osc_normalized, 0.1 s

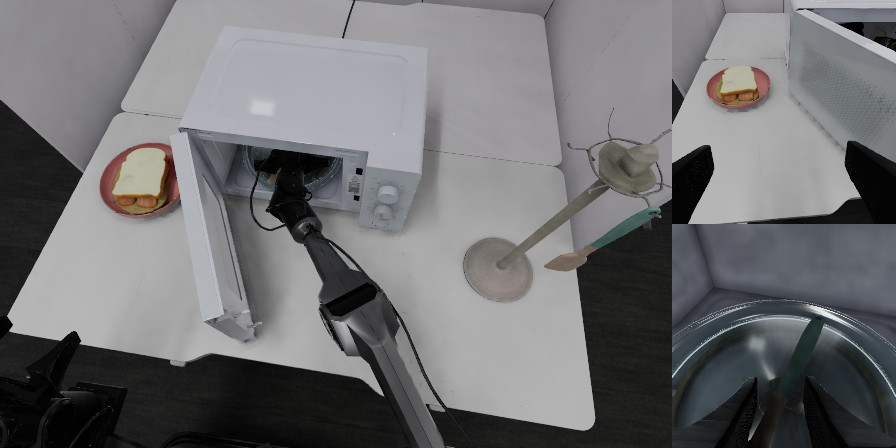R 610 58 71, 86 19 -48, 22 -97 2, 36. L 110 289 267, 88 -6 -47, -5 -100 3, 100. Camera 98 -129 783, 42 7 -90, 16 -99 0

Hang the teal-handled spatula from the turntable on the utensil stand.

[0.001, -0.002, -0.011, 0.000, 0.000, 0.000, 0.27, 0.000, 0.000, 0.000, 0.000, 0.000, 0.000, -1.00]
